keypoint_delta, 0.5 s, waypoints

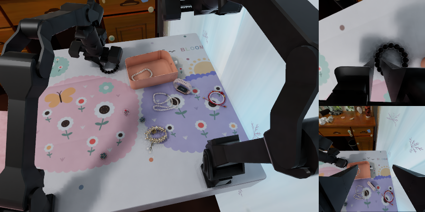R 86 282 496, -14 66 74, 98 1 19, 83. L -233 548 576, -2 98 21, 99 5 -15, 11. Camera 563, 0 83 56, 100 0 0

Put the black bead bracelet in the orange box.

R500500500 L515452490494496510516498508
